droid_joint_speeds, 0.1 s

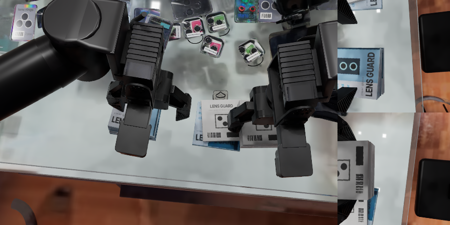R joints -72 -42 88 -95 28 -42 76, 383 -137 47, 0 0 -100, -11 99 0, 84. L joints -59 31 -70 -89 -30 -42 -90, 396 80 44, -1 0 -100, 8 100 0, 103. Camera 167 23 792, 30 3 -95, 9 -100 0

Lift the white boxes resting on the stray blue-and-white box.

[0.03, -0.64, -0.04, -0.18, 0.21, -0.41, -0.33, 0.21, -0.03, -0.74, -0.16, 0.25, -0.14, 0.65, -0.15, 0.00]
